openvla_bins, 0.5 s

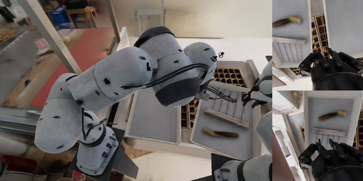R 707 93 829, 11 70 71, -91 -21 35, 42. L 393 33 928, 15 49 86, -92 -25 31, 43. Camera 1012, -13 -60 -79

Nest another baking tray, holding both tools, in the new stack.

160 133 112 127 129 135 121 169 121 119 131 135 130 122
